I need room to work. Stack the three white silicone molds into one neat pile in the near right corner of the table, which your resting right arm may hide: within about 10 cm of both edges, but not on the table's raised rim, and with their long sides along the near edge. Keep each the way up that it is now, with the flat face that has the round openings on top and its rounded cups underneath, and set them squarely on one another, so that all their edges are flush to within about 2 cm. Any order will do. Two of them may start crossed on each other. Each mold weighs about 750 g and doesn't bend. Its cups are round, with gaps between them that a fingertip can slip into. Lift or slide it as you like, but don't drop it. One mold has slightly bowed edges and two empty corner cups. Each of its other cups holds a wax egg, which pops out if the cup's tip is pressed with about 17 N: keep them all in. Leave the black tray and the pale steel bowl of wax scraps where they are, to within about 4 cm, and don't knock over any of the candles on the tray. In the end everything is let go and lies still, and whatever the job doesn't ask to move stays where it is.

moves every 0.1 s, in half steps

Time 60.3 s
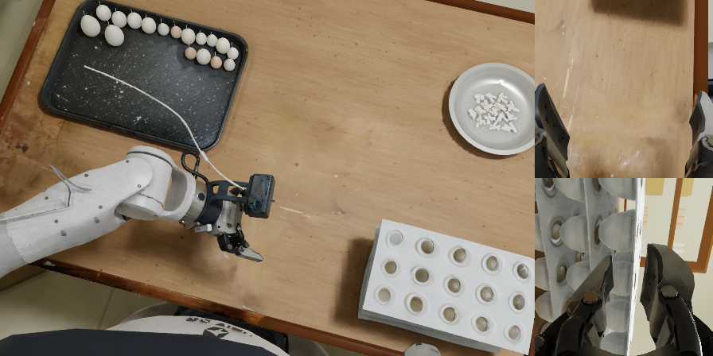C575 R565745239487517598497401517022e546676130 L502741286577560479485485402101e386689259

hold
hold
hold
hold
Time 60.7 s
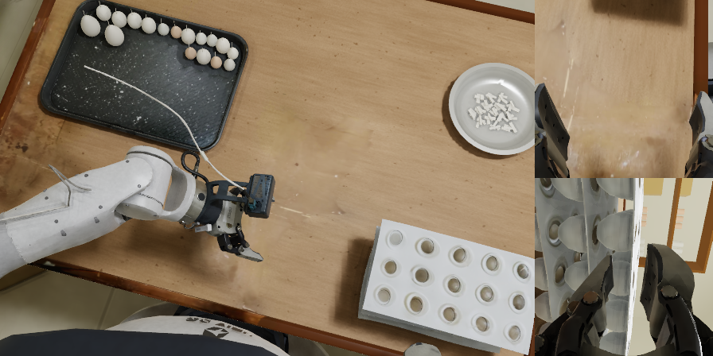C575 R565745239486517598497401517022e546676130 L502741286577560479485485402101e386689259

hold
hold
hold
hold
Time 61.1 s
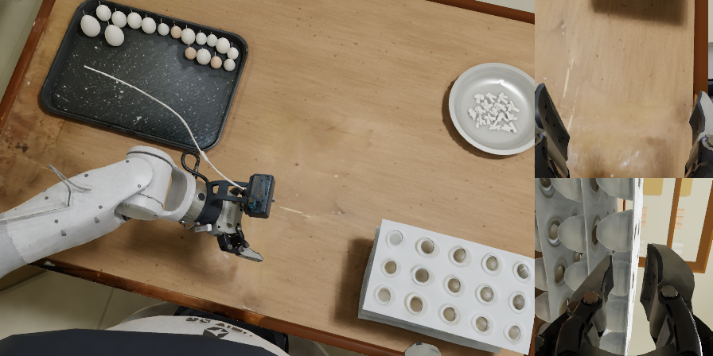C575 R565745239486517598497401516022e546676130 L502741286577560479485485402101e386689259

hold
hold
hold
hold
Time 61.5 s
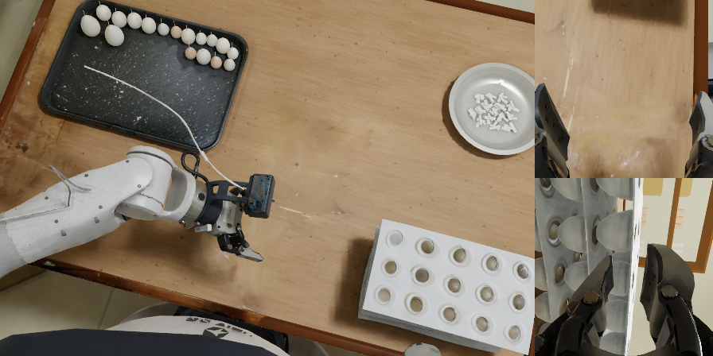C575 R565745239486517598497401516022e546676130 L502741286577560479485485402101e386689259

done
